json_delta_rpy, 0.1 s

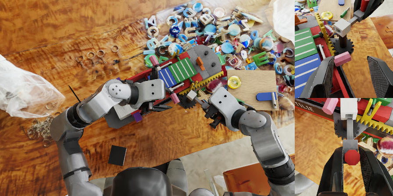R 260 -166 137, 40 50 -77, 77 -64 -1, 18. L 276 -56 153, 6 -84 -54, -100 -7 0, 40. Camera 117 -2 846, 23 1 -97, 4 -100 0

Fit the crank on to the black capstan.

{"right": {"position": {"x": 0.4, "y": 0.2, "z": 0.1}, "rotation": {"roll": -0.1, "pitch": 0.1, "yaw": -0.4}, "grip": 0.00}}
